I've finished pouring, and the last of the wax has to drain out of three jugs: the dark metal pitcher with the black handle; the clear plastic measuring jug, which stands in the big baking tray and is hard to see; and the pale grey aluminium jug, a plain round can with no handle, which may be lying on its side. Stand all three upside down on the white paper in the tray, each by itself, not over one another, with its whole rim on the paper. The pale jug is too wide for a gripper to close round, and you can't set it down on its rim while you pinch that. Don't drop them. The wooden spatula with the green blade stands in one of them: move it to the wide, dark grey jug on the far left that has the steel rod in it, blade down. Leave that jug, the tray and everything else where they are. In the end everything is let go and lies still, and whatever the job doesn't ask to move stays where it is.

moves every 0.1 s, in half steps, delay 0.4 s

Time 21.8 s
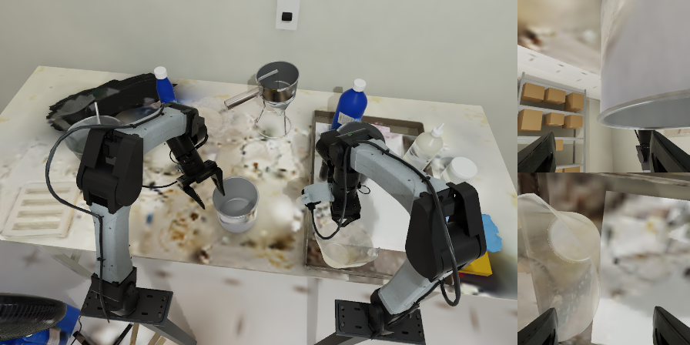C556 R559688343511598485499515599061 L472688354543575449578497562062

hold
hold
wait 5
R500520504504500500492 L513516495500498500492
R503540508506500499492 L525530491502496500492
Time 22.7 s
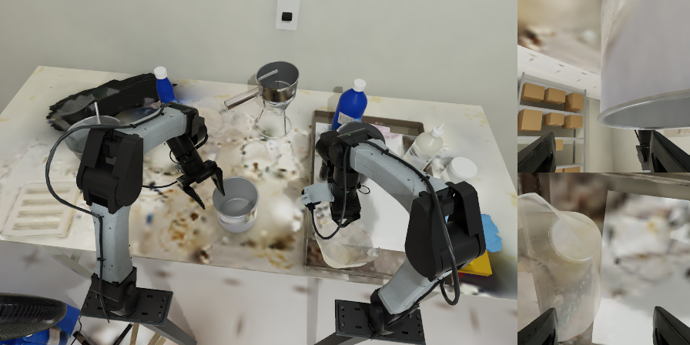C556 R559688343511598484499516599061 L472688354543575449578497562062

R506560501506498499484 L532544480502494500484
R510570497504498500484 L537552472500494500484
R510556497504500500484 L529542475498494498484
R508542501504500498484 L522530482498494498484
R506522503504500498484 L511514491498494498484
R508512501502500498484 L505506493496496500484
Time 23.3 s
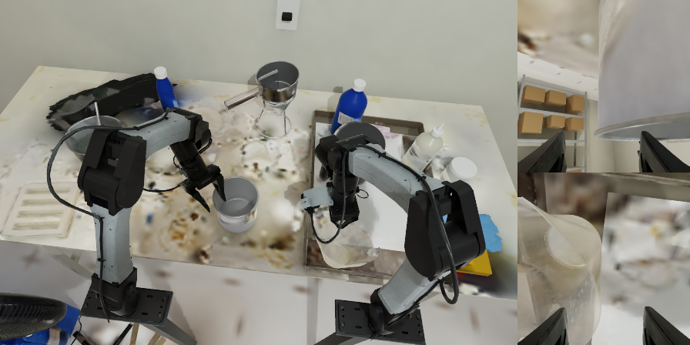C556 R559694342511598484499516599045 L475692351542575449579497561045

R508508499502500498485 L502502498496496500486
R510508499500500498488 L502502496496496500488
R510506497500500498491 L499500494496496500491
R512504497500500496494 L499496492494496503492
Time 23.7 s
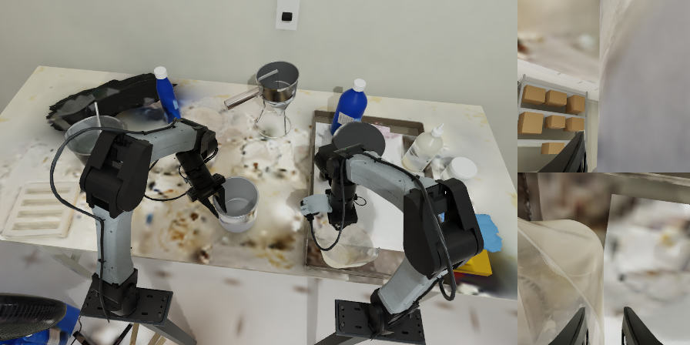C556 R559699341511598484498517599021 L478696348542575449579498561021

R517490504497500494495 L495480492501498508495
R521476512497502492495 L491464491507500513495
R530448535508508483494 L491446489535508526490
R538424552520516476494 L492434485560514536490
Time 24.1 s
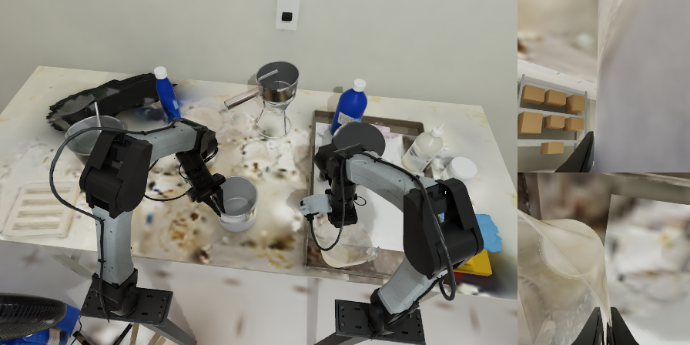C556 R559699341511598484498516599006 L478696348542575449579497562012

R543420544537526466494 L496442482579520540490
R549426527550536460494 L495462487585518539490
R551434509556540456494 L492492499585516541490
R545432505562538457494 L493506513587512539490
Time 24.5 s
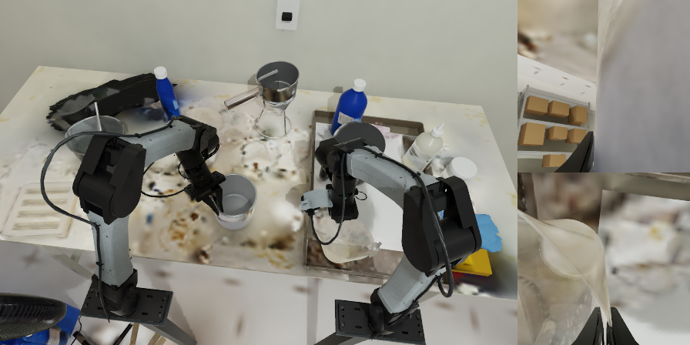C556 R560695344513598486499514599006 L477691347535583456581497559012

R543442507564538459494 L498518522592512536490
R543452511564538459494 L503520530596512530490
R544462515566538461494 L508530533599512526490
R538466520570538462494 L514536537603512521490
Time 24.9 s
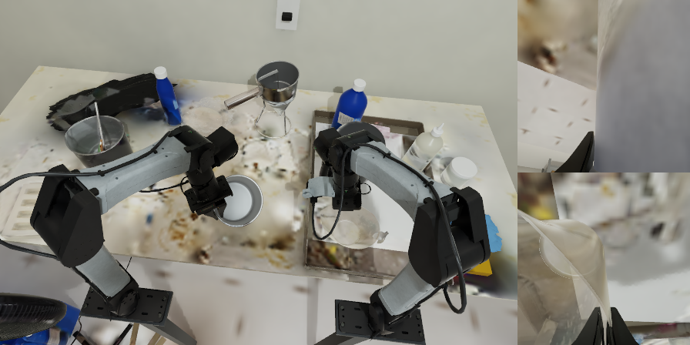C556 R564684349530595507514489598006 L478682338511599493592492538011

R539476522575538464494 L518548534600512517490
R535480522579536465494 L520552534598512514490
R533492523579534465494 L518552532583510509490
R530504521577532466494 L515556527569508507491
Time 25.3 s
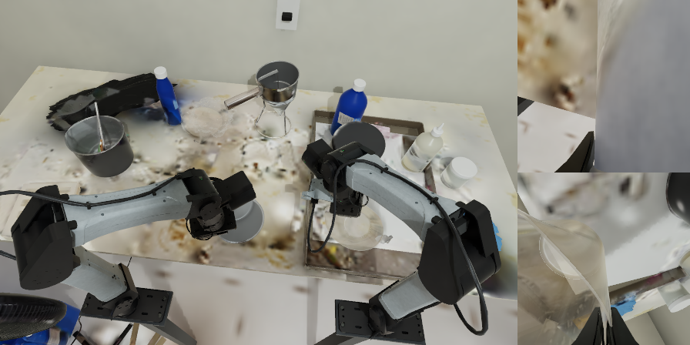C556 R567681348547586521522466592006 L476688333496597525598498521011

R526516519567528469494 L515544525548504501491
R524518518561524471494 L512532523534500496491
R520508516550516477494 L511522523523496493491
R516502514540510482494 L502526516518496498491
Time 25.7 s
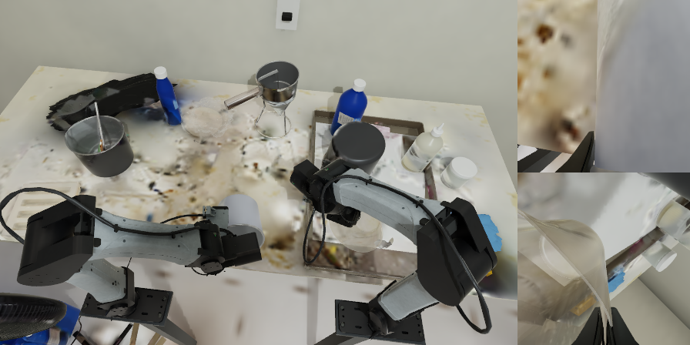C556 R571683348564569533526440575006 L476701329491581557600507505011

R513498513537508484494 L495520513514496501491
R513498513536506482494 L489516509508496503491
R513500511534506480494 L487512505506498503491
R515500508532504480494 L487512505506498503491
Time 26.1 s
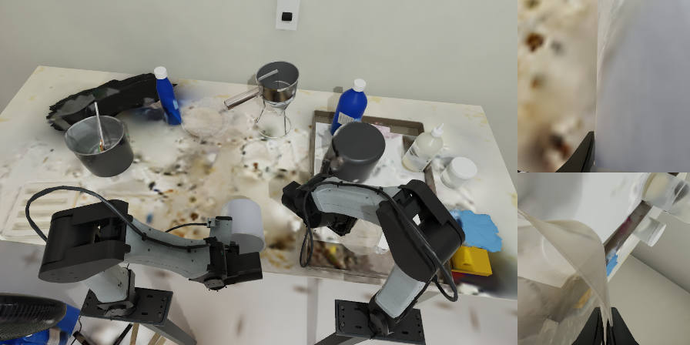C556 R574689348577553536525424560006 L477706330491574567600508504011

R513496509524502481494 L488512505506498503491
R511492509516498482494 L487512505504498504491
R509486507510496485494 L488512505504498504491
R507482509511494487494 L488512505504498504491
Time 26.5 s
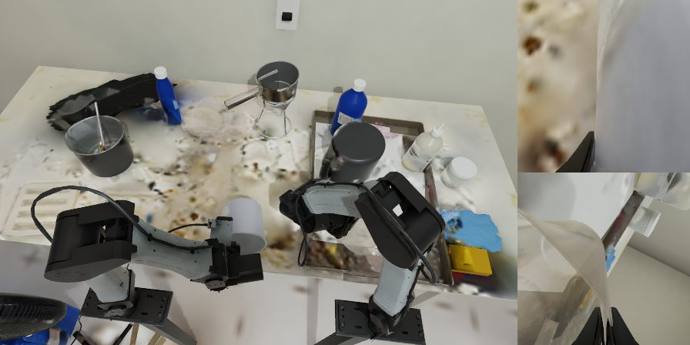C556 R574693349582545536524417550006 L478707331491572569600508504011

R505480510509494489494 L490512503504498504491
R505480510509494489494 L490510501
R505480510507494489494 L492508499
R505480510507494489494 L492506497
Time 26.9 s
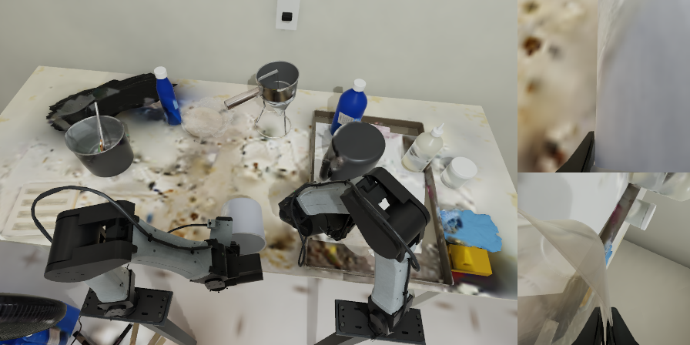C556 R576695348584540536521414546006 L478707331492572569600507504011

R503482508507494491494 L494504497
R503488508505494493494 L494504497
R500492504504496496494 L494504497
R500496502 L494504497
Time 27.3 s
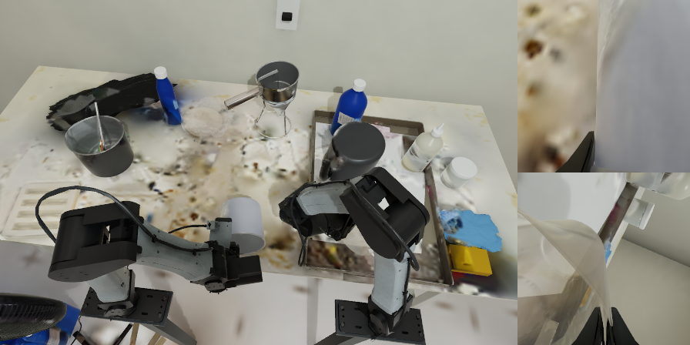C556 R576695349585539536521413545006 L477708332491570571600507505011

L494504497
L494504497
L494504497
L494504497
